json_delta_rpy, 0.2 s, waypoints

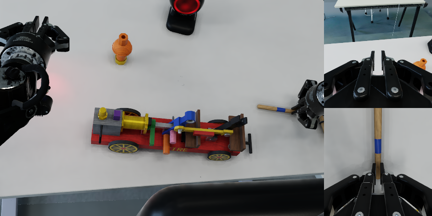R 383 -355 19, 19 -4 -98, 97 -17 19, 10. L 484 295 242, 88 -9 -47, -10 -100 0, 15. Camera 3 197 883, 41 -18 -89, -9 -98 16

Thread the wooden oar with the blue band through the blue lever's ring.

{"right": {"position": {"x": 0.6, "y": -1.1, "z": 17.4}, "rotation": {"roll": -0.2, "pitch": 0.0, "yaw": -0.1}, "grip": 0.00}, "left": {"position": {"x": 0.0, "y": 0.0, "z": -0.1}, "rotation": {"roll": 0.1, "pitch": -0.1, "yaw": 0.1}}}
